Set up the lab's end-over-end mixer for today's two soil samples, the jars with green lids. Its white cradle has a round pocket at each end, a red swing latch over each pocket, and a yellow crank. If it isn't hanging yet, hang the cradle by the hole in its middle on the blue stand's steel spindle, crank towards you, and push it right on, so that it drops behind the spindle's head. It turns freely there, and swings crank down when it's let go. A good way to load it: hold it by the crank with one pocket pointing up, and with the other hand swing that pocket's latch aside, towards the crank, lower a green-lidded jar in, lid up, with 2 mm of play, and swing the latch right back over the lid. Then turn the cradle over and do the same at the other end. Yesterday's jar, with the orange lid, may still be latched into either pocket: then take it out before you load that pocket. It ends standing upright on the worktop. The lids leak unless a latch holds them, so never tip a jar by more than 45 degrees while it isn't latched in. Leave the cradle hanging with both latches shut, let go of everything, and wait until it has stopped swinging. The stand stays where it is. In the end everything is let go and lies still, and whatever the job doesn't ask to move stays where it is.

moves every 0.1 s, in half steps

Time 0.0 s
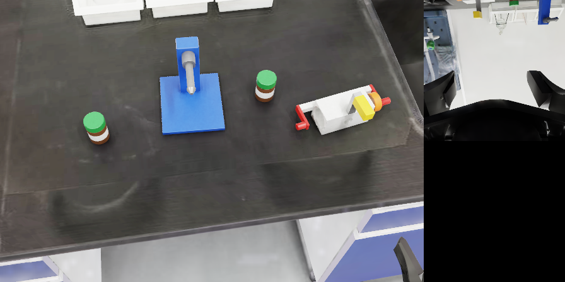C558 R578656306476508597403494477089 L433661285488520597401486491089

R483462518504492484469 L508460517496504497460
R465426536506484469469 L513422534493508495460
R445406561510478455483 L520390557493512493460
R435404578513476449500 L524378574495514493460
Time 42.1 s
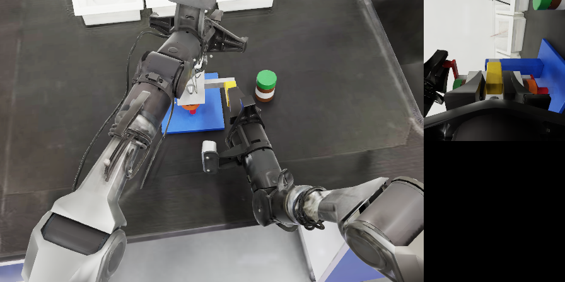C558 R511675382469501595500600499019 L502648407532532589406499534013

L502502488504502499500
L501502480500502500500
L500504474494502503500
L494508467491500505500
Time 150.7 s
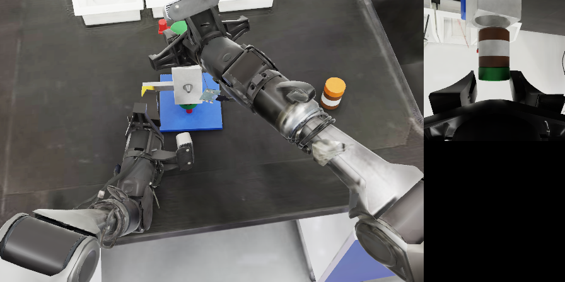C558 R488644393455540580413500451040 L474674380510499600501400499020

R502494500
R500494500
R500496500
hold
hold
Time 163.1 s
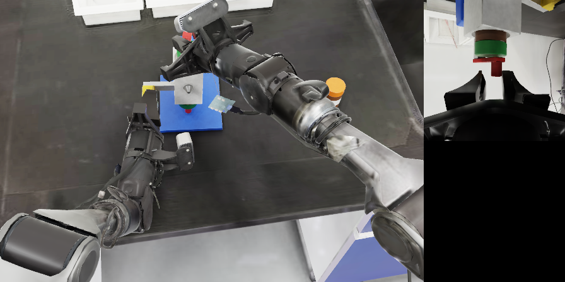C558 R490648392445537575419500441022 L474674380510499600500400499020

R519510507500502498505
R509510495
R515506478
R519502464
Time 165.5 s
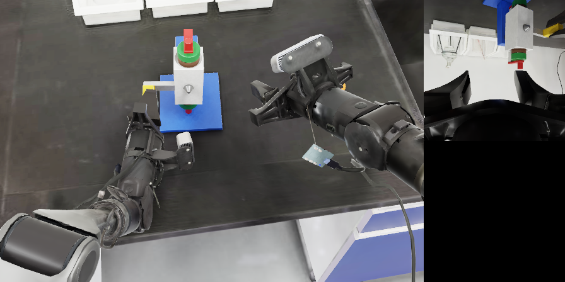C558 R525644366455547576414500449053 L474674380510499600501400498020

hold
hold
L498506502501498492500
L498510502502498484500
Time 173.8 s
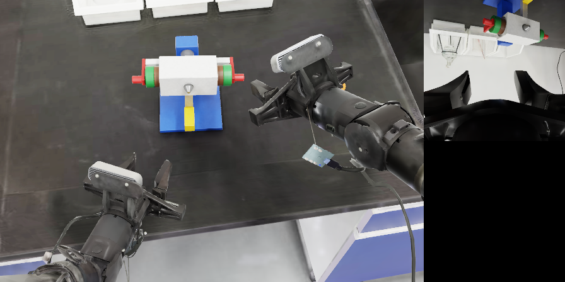C558 R525644366455546576414500449053 L477675346530524592405499531043

hold
hold
hold
hold
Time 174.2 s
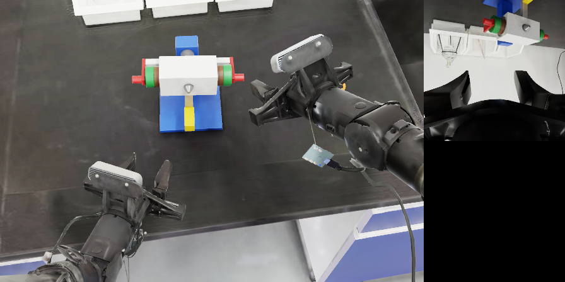C558 R525644366455546576414500449053 L477675346530524592405499531043

hold
hold
hold
hold
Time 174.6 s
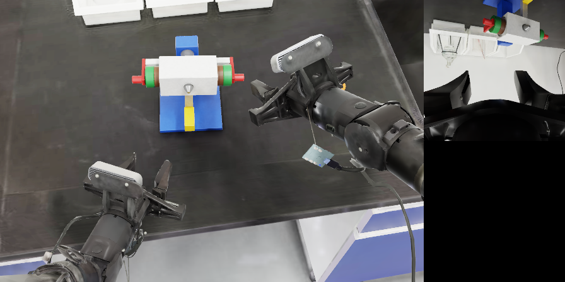C558 R525644366455546576414500449053 L477675346530524592405499531043

done
